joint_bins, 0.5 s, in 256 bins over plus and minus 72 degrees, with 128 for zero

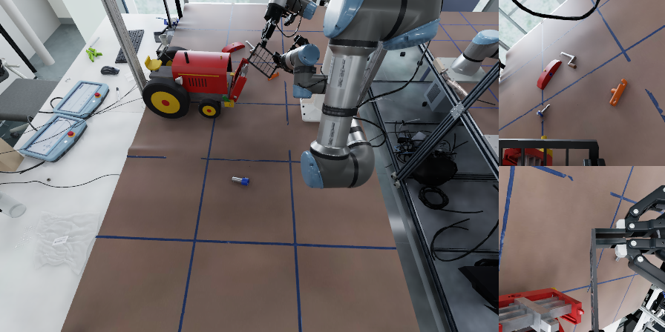R joints 24 -68 126 -56 96 -108, 351 -27 340, 30 70 -65, -30 71 64, 4. L joints -11 -108 -122 -135 -83 33, 276 22 269, 30 -71 -64, -80 18 -58, 8. Camera 375 1114 1009, 2 -56 -83, -100 -3 0

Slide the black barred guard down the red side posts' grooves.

128 128 128 128 128 127 1 128 128 128 128 128 128 67
